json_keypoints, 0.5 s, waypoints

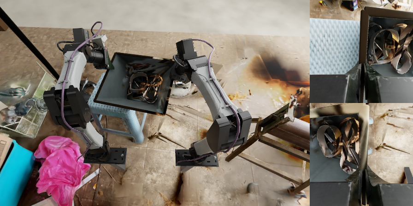R 341 -99 212, 57 19 -80, -19 -91 -36, 4. L 410 213 201, 55 -39 -74, -18 -92 35, 4. Camera -148 -31 844, 48 2 -88, 3 -100 -1
{"right": {"points": [272.4, -122.5, 307.1, 343.5, -88.0, 215.9, 338.9, -110.2, 207.2]}, "left": {"points": [344.1, 260.5, 288.7, 408.0, 201.9, 204.9, 412.5, 224.4, 196.2]}}

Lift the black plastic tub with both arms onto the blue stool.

{"right": {"points": [277.8, 11.4, 303.2, 345.6, 46.9, 210.2, 341.9, 28.7, 202.7]}, "left": {"points": [334.3, 396.1, 295.7, 402.1, 343.7, 211.1, 405.8, 362.3, 204.9]}}
